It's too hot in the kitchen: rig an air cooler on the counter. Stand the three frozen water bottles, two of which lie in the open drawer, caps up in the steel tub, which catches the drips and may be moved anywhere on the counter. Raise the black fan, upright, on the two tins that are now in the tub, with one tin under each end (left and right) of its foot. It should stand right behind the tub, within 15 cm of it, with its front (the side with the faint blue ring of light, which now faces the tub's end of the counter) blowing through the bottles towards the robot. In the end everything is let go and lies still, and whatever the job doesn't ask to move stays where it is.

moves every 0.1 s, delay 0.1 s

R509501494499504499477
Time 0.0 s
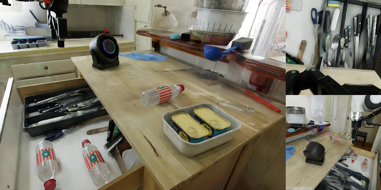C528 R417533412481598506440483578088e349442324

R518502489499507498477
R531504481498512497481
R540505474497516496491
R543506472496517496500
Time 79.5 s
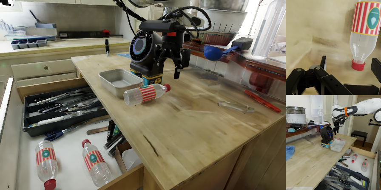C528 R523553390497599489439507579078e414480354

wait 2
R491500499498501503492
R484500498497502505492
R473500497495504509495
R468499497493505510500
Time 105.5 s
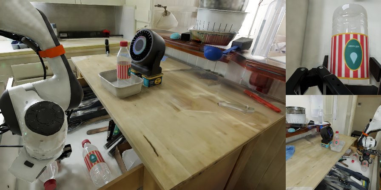C528 R418622349462586535583514554066e397460346

R500498501501500500460
R501498501501500500460
R501498501501500500460
R500487501501500500460
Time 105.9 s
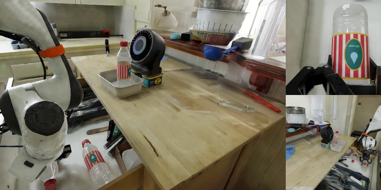C528 R418622349462586535583514554058e397459346

R500475501
R504455505498496498490
R507436509495492496490
R513423520492488492490
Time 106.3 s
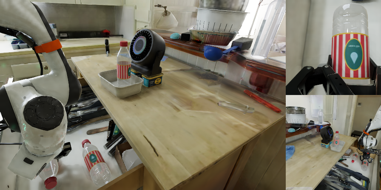C528 R420618349463587533581514556058e392456343

R515417530491486489490
R517417537490485486490
R518421537489485484490
R520425537488486483490
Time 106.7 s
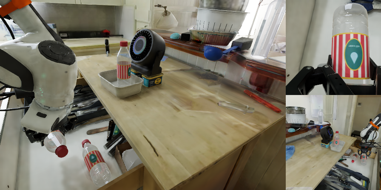C528 R426597356468593518572511568058e373446332

R521429538487486483490
R524433539487487482490
R528434540486487482490
R532437540485488481490
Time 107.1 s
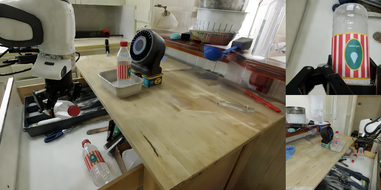C528 R433577368485599504562506578058e357443322

R535439541485489480490
R536443542485490479490
R537447542485490479490
R536452542485490478490
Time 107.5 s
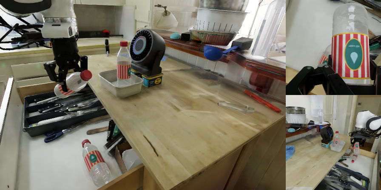C528 R441560381507600493553503585058e351442322

R536455542485491477490
R536461541486491476490
R536466542487492476490
R535471541487492476490
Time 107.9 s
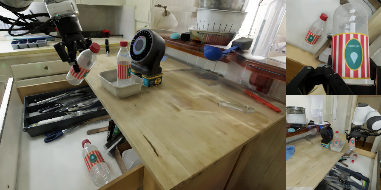C528 R449548392531594484544501590058e350442324

R535475542488492476490
R534479541489491475490
R532482540490491475490
R526487532493494481490
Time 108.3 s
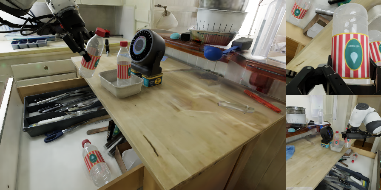C528 R457541401553582478535502594058e352442329

R523490530495494482490
R523490529496494482490
R522490528496494482490
R520492527496494483490
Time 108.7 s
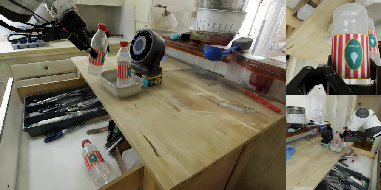C528 R461539407568570478529502596058e355443333

R518494526497494485490
R517494524497495486490
R516494522497496487490
R514494520498497489490
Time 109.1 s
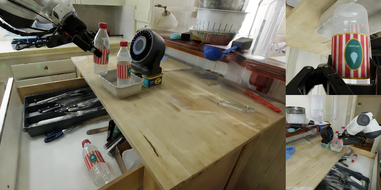C528 R464539410577561481524501597058e356443335

R514494520498497489490
R514494520498496488490
R512494518498497490490
R510494517499498492490
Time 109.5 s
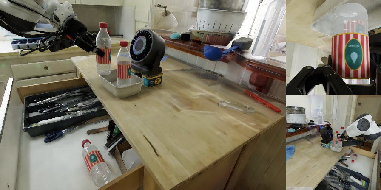C528 R465539412582555482521501598058e358443337

R508494515499499495490
R508493514499499495490
R508492514499499495490
R508493513499499495490
